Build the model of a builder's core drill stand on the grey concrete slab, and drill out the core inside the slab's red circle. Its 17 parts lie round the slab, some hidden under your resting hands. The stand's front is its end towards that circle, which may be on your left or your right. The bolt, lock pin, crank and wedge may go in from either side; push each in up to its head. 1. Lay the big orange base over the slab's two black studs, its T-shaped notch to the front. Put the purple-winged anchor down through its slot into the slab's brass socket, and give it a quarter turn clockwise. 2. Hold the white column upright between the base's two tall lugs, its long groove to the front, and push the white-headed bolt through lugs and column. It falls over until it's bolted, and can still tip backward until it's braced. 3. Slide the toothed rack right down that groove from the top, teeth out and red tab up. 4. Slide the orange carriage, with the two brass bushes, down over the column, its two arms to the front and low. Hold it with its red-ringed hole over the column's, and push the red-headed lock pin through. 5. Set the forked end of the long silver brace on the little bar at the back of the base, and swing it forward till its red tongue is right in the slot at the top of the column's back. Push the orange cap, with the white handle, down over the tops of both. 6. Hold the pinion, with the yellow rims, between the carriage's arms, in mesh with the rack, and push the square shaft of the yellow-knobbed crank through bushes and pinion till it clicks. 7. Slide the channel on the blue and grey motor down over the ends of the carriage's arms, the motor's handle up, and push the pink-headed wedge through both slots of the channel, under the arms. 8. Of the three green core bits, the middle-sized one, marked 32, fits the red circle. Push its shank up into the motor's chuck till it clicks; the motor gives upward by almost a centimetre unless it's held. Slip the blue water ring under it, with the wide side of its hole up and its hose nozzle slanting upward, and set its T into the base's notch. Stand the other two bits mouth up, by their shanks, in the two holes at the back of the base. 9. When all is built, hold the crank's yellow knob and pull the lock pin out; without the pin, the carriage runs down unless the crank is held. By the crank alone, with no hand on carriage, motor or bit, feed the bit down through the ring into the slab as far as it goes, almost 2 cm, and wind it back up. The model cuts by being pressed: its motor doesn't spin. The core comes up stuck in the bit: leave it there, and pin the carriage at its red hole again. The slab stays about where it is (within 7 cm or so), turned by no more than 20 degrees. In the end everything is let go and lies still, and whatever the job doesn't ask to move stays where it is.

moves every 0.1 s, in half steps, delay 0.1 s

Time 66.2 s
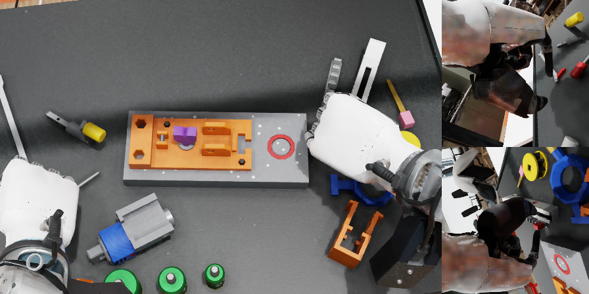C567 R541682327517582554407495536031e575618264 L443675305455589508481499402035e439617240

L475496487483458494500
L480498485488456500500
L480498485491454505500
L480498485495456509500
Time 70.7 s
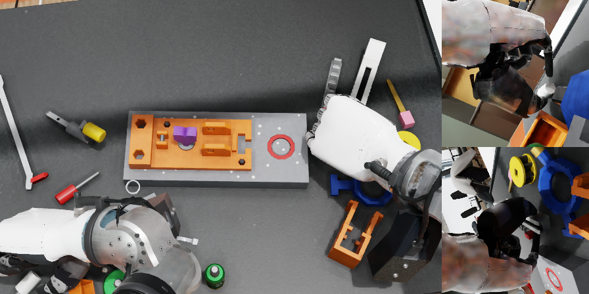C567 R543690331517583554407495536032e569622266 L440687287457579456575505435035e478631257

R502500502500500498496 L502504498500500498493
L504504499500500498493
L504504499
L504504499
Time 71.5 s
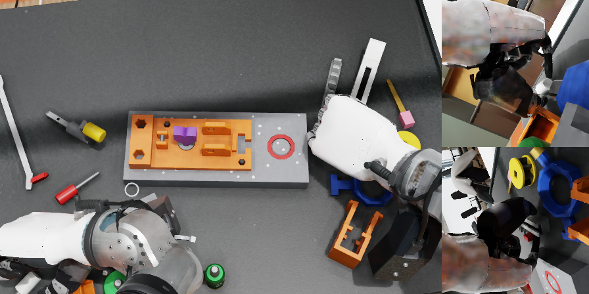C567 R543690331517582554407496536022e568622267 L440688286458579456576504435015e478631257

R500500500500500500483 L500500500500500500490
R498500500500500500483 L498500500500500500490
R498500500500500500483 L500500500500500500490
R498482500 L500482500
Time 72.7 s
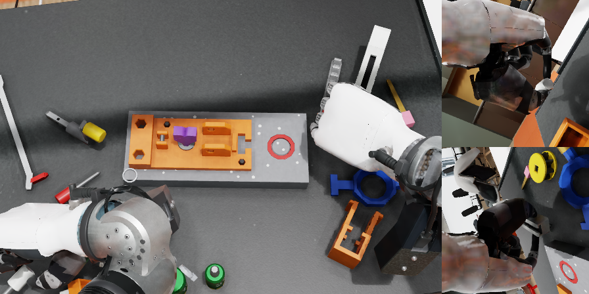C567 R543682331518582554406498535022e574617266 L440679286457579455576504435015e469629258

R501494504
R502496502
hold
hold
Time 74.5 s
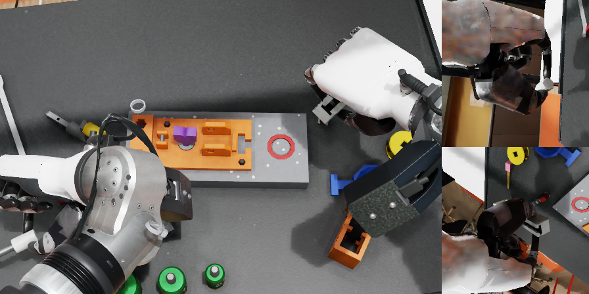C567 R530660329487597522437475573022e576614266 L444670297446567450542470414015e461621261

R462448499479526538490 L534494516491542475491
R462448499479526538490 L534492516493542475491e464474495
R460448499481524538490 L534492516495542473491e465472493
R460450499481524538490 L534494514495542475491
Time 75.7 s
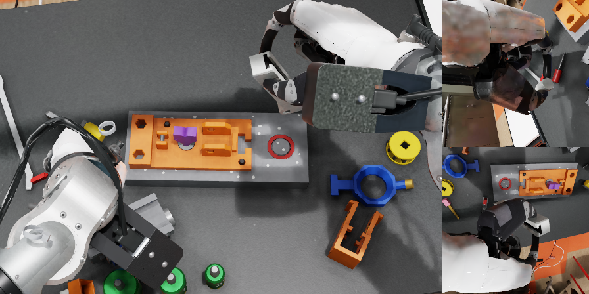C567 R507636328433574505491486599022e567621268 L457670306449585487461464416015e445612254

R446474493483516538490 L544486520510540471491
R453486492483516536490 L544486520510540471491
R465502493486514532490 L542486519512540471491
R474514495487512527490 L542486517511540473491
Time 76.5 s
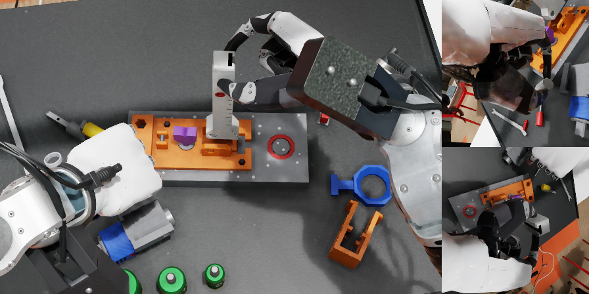C567 R499634328415553506508501600022e560628266 L471670311473595516418486444015e441609251

R489496495 L542488517519540480491
R489494495 L543492513518540482491
R491496495 L545496510520538484491
R491496495 L549496508522538487491
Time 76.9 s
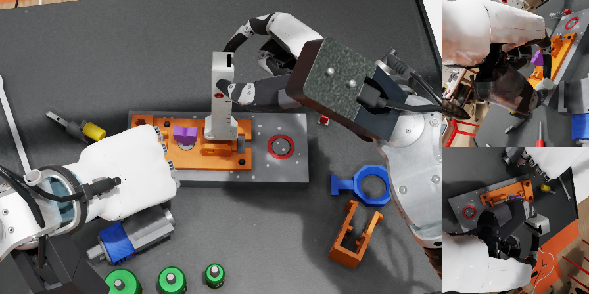C567 R498634328415552506508501600022e559628266 L478670313486594530406498465015e442609251

R494498497 L557500509528532489491
R496498499 L564508506531528494491
L566510504537522495491
L562506506537516497491
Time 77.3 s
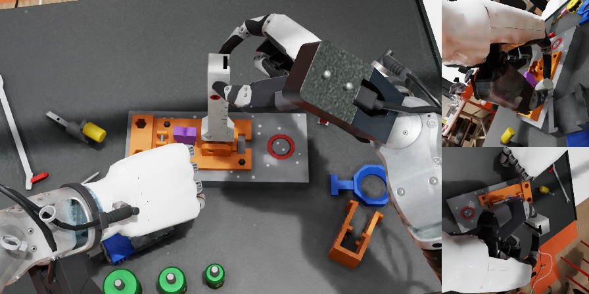C567 R497634327415552505507501600022e559628266 L489673312495587549401503485015e443613251

L545498508529510496491
L539498507525508495491
L532500504521506495491
L532504502519506494491
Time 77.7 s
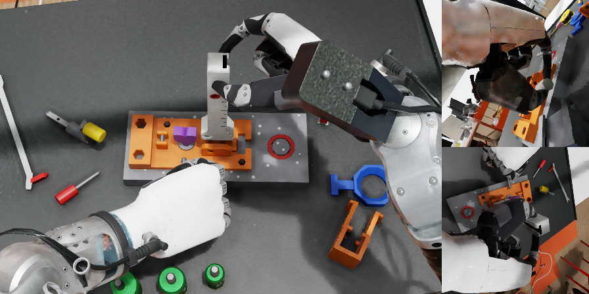C567 R497634328415552506507500600022e559628266 L494675312497581559401504491015e444617249

L524498505515504496491
L520498505513504496491
L515500506511502495491
L517502506511502495491
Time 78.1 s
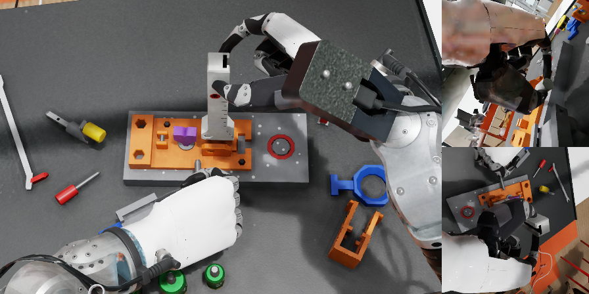C567 R497634328415552506507500600022e559628266 L497676312500576565400504495015e445620248

L517504508511502495491
L513504506509502495491
L509500505507500495491
L506496503503498494491
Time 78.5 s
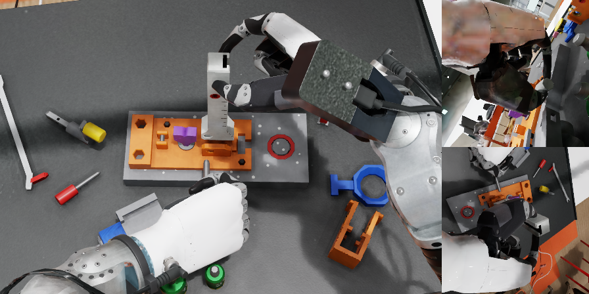C567 R497634328415552506507500600022e559628266 L498678312501573569400504497015e446622248

L508492503501498494491
L508492503501498494491
L506492503499498494491
L506492503501498494491
L506492503
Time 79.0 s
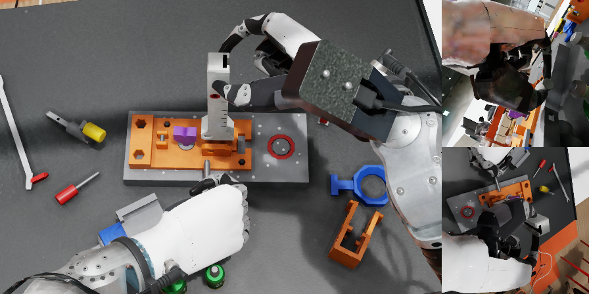C567 R497634328415552506507500600022e559628266 L499678312501572569400504497014e446622247

L503492504
L503490506
L501494504
hold
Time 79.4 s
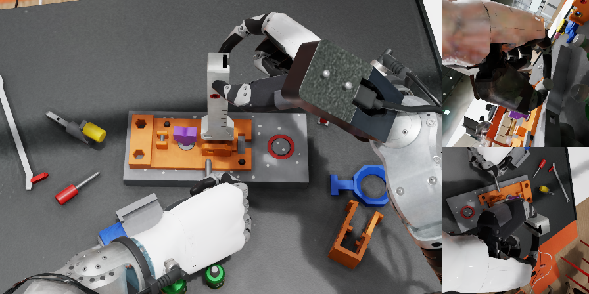C567 R497634328415552506507500600022e559628266 L499677312502572569400506497014e446622247

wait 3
R500506498
R502510498
R502514498502500498490
R504518499
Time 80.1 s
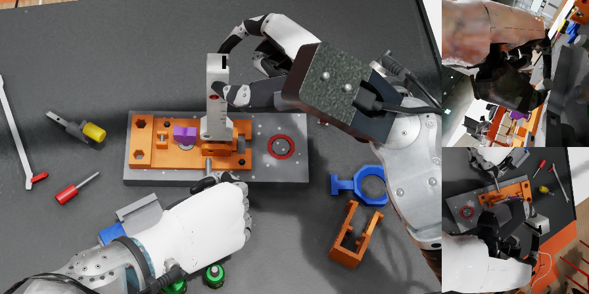C567 R497635327415552506506500600022e559628265 L499677312502572570400506496014e446622247

R502514498
R502508498
R502504498
R502504498
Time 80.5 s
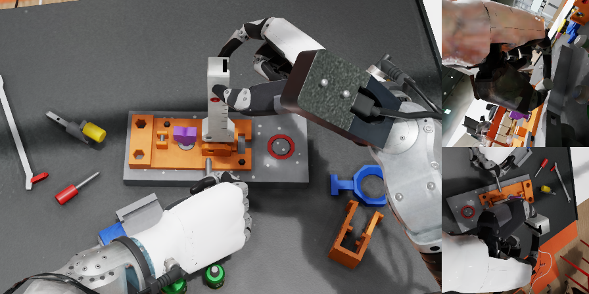C567 R498636327415553506506499600022e559629265 L499677312502572570400506496014e446622247

R502506498
R502506498
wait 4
R500502500500498498490
R500504500
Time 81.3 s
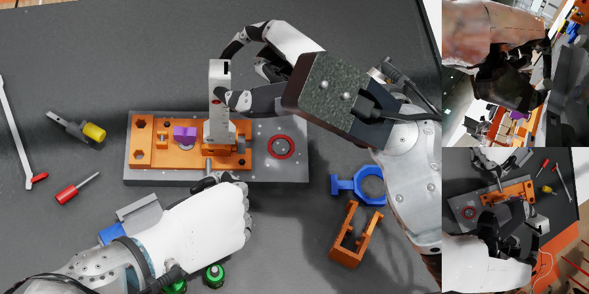C567 R498636327415553506507499600022e560629264 L499677312502572570400506496014e446622247

R500506500
R500504502
R502506502
R502506502
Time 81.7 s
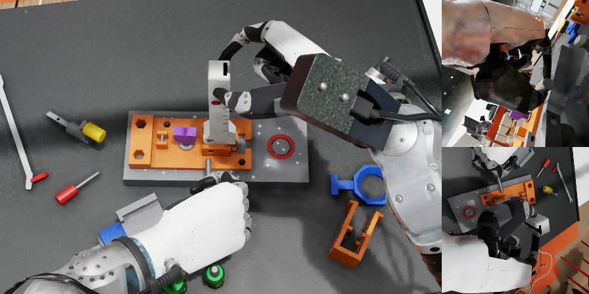C567 R498637327416553505506499600022e560629264 L499677312502572570400506496014e446622247

R502506500
R502506500
R500508500
R500508500
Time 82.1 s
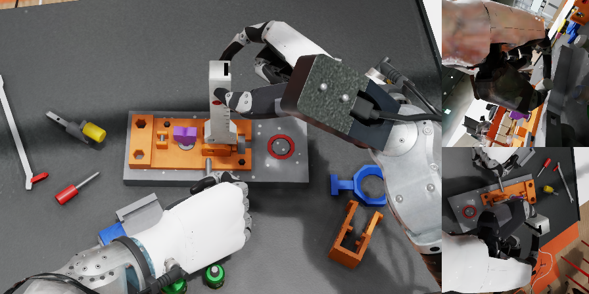C567 R498637327416554506506499600022e560629264 L499677312502572570400506496014e446622247

R500506500
R500504500
hold
hold
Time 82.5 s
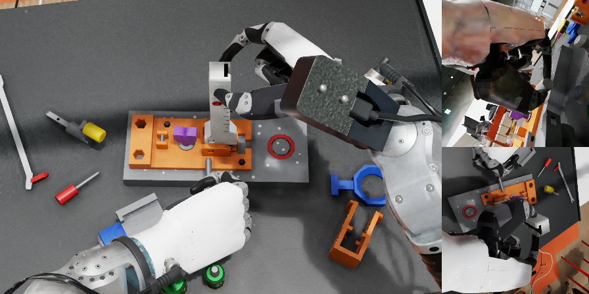C567 R498638327416554506506499600022e560629264 L499677312502572570400506496014e446622247

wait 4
R498506498
R498510500
R498514500
R500516500
R500516500
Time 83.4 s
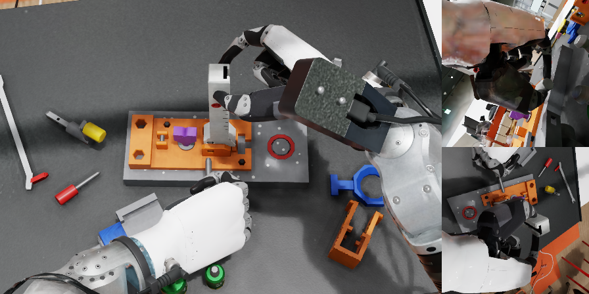C567 R498640327416553506506499600022e559630264 L499677312502572570400506496014e446622247

R500516500
R500512500
R500506500
hold
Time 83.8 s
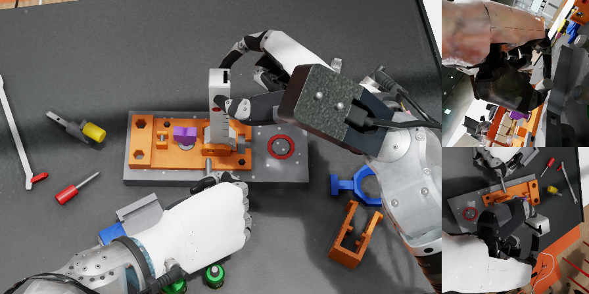C567 R498642328416553505506499600022e559630263 L499677312502572570400506496014e446622247

hold
hold
L499498504499502496491
L499498508499504494491
L497498512499506492491
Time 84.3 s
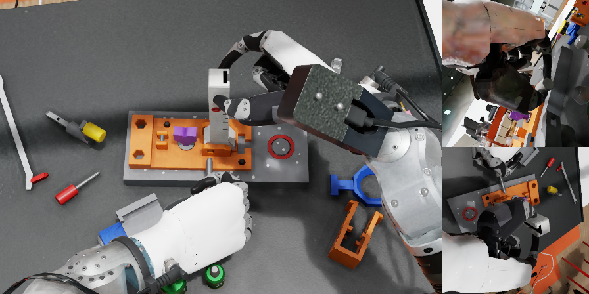C567 R498642328416553505506499600022e559630263 L499677313505572569400508498014e446622248

L498498514499506490491
L497498510499504494491
L497498506
L498496504
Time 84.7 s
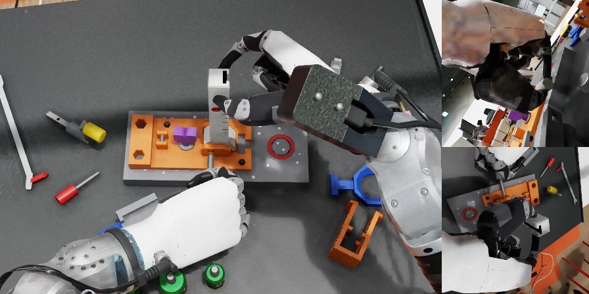C567 R497642328416553505506499600022e559630263 L499677314509572569401512501014e447622248

L498496504
L497496506
L498498504
hold
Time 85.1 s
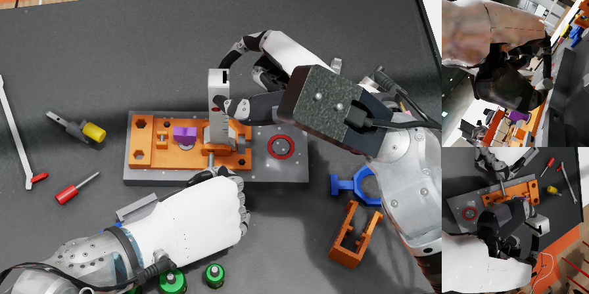C567 R497642328416553505506499600022e559630263 L499677314509572569401512501014e447622249

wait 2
L500500502
L499498506500498498491
L499500506
L501500504
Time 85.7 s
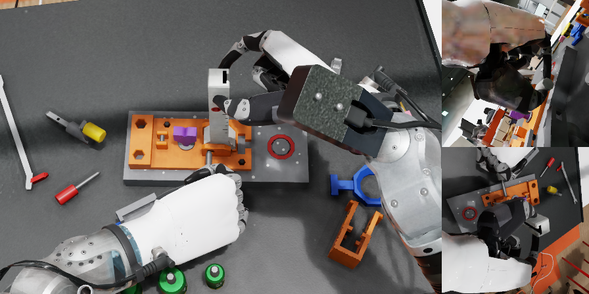C567 R497642328416553505506499600022e559630263 L499677315509572569401512500014e447622249

L501500504
L501498504
L501498506
L501500506
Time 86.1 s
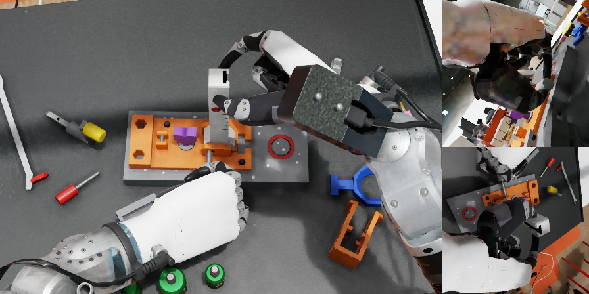C567 R497642328416553505506499600022e559630263 L499677315509572569401512500014e447622249

L499500508
L499500508
L499500510
L498500512
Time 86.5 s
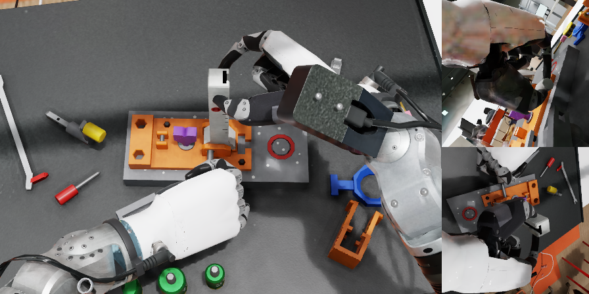C567 R497642328416553505506499600022e559630263 L499677316509572569401513500014e448622250

L499500508
L499500504
hold
hold
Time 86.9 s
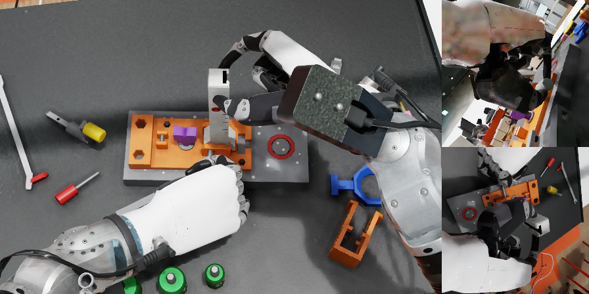C567 R497642328416553505506499600022e559630263 L499677317509572569401513500014e449622251

hold
L498500512
L499500522
L498500528
L499500526500502500491
L500500518
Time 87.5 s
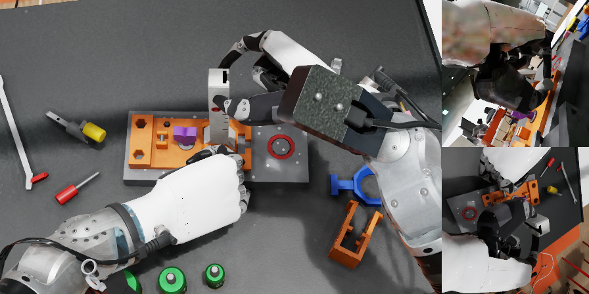C567 R497642328416553505506499600022e559630263 L499677321509572569401513500014e451622253

L498500516
L498500516
L500500518
L498500514
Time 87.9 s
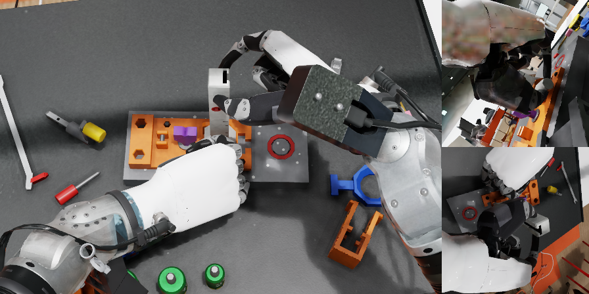C567 R498642328416553506506499600022e559630263 L499677324510572568401513500014e453622255

L497498512
L497496512504500502491
L497496510
L497496508
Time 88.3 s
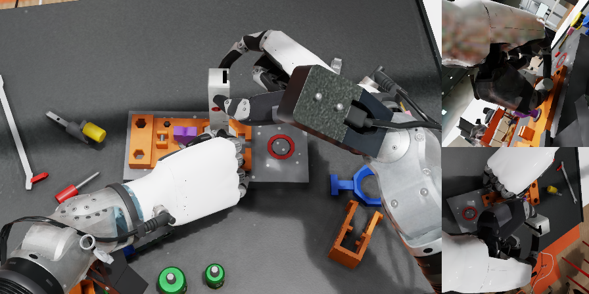C567 R498642328416553506506499600022e559630263 L499677325510573568401514500014e454622256

L497496508
L497496508
L497496508
L497496508
L497496508
L497496508
L497496508
L497496506
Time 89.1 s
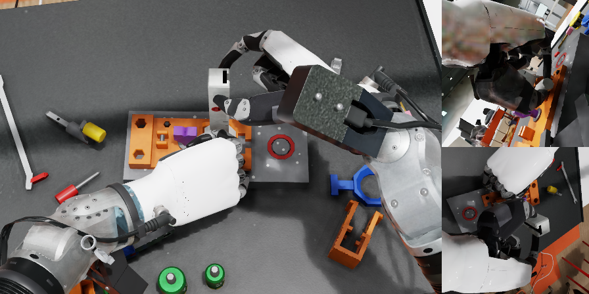C567 R498642328416553506506499600022e559630263 L499677325510572568401513501014e454621256

L497496508
L497494508
L497494508
R500500500500500500519 L499496504502500500521
R500498500500500500519 L499498504500500500521
R500498500500500500514 L500498502500500500516
R499494504504500501505 L503508490494502499505
R498492504 L504514484494504499500
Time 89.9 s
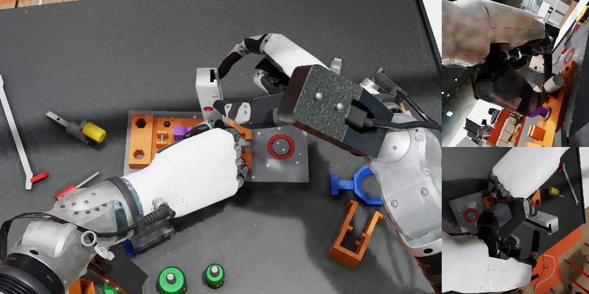C567 R498642327416554505506500600029e559630263 L498675327508570571401512499023e454621257

R498494504 L506514485494504497500
R498496502 L506512485494504497500
R498496502 L504512484494502499500
L502510488
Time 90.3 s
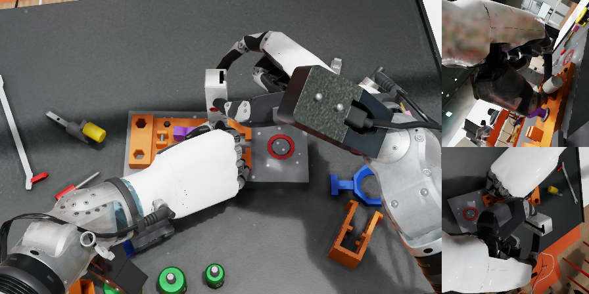C567 R498642328416554505506499600029e559630263 L499676327509571570401513500023e454621257

L501506492
L501504496
L501502496
hold
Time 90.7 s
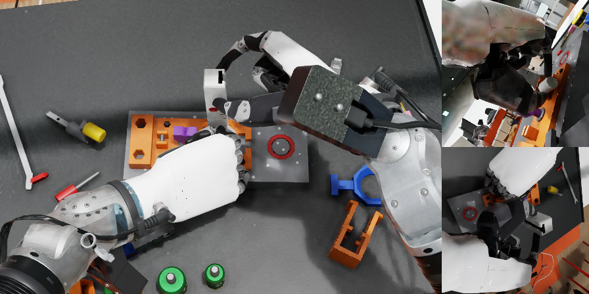C567 R498642328416554505506499600030e559630263 L499676326509572569401513500023e454621257

hold
hold
hold
R508496499 L501496494
R516492498 L500490488498502500500
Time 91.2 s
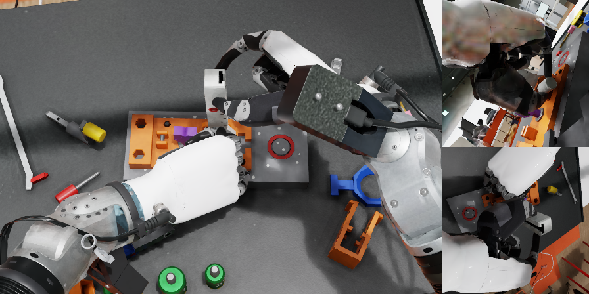C567 R498642328416554505506499600030e560630263 L499676325509572569401512500024e452621256

R525484497 L500478482
R531480498 L502470482
R534480498 L504464482
R536480499 L504460484
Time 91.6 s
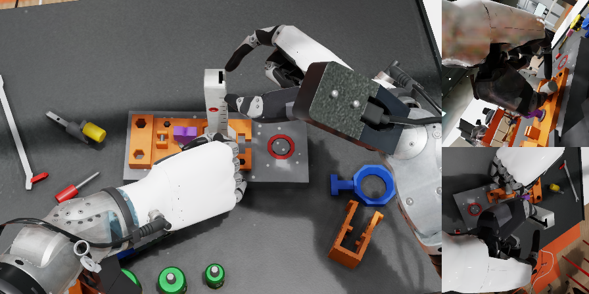C567 R502639328416555506505497600030e562629263 L498673321509573567401511501024e449620254

R538490501503496492500 L502462488505492491500
R542502503508490481500 L503464492510482483500
R538514505514484470500 L501464496513476477500
R531524506516482466500 L496456501515474476500
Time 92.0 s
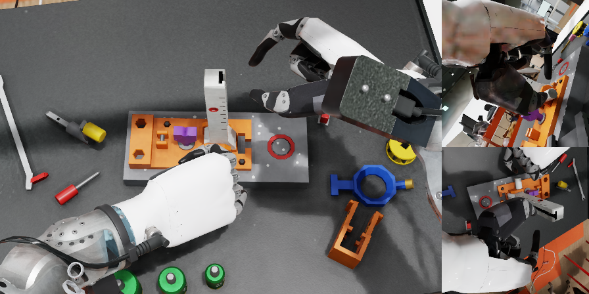C567 R508639328421562504500493600030e566627263 L498671317508572569402517494024e445620249

R526530505519482464500 L488452500512472471500
R527532507519482462500 L486452498510468469500
R527532507519480462496 L484452498504466466500
R527532509519480462500 L484450500503466464500
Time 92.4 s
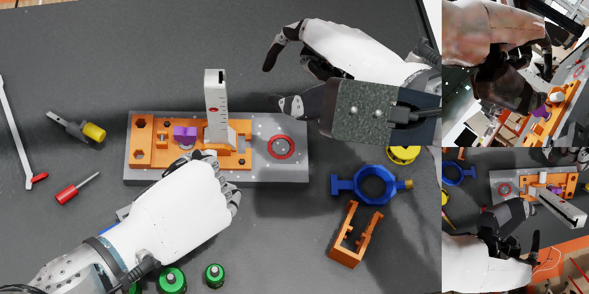C567 R512645328437577504485483597030e569623265 L495666314507570571408532478024e442622241

R527534507517482462500 L479452503498468466500
R527534509519482462500 L479456503494468465500
R529534512519482462500 L479458505490468466500
R529534512519482462500 L481462506488468468500
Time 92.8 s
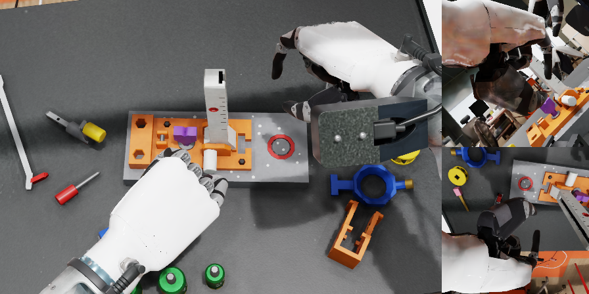C567 R516652329455589506468477592030e570620267 L491662313508573568422547459024e441622236

R529534512519484464500 L481462508486468470500
R529534512519484464500 L481464508483468472500
R530534514521484462500 L481466510483470472500
R530534514521484462500 L481468510481470471500
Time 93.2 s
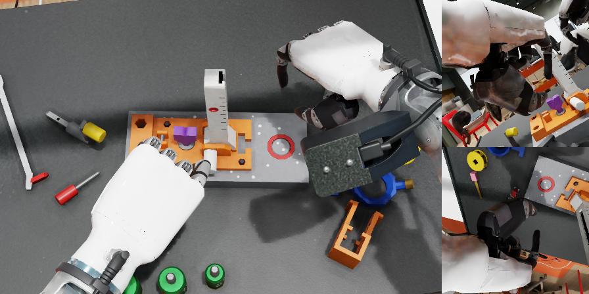C567 R520659330474596513452476584030e570619268 L487658313509579560440553440024e440622234

R530534514521484462500 L480468512481470471500
R530534516519484462500 L482468512479470471500
R532534516519484462500 L482468514479470471500
R534536516519484462500 L482470514479470473500
